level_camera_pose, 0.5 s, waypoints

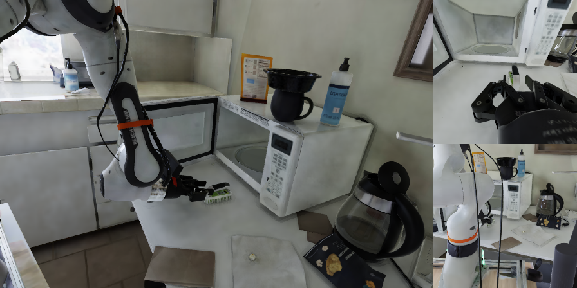R 8 480 735, 85 25 47, 49 -3 -87, 57. Camera 542, 3 39 92, 100 -8 0
R502620434585525547549497413057

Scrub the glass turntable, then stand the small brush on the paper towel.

R502622433585528545547500412058
